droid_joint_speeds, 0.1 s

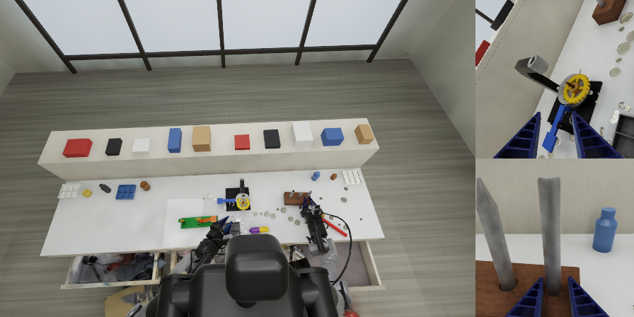R joints 1 -29 2 -67 1 -26 -61, 451 -405 56, 99 4 -12, 4 -100 1, 27. L joints 15 40 -36 -135 -15 22 106, 317 50 179, 75 -59 -30, -59 -40 -70, 34. Camera 31 19 1317, 49 -2 -87, -5 -100 0

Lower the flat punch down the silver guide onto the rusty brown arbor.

[-0.05, 0.00, 0.01, 0.04, 0.00, 0.00, 0.00, 0.74, 0.00, 0.00, 0.00, 0.00, 0.00, 0.00, 0.00, 0.67]
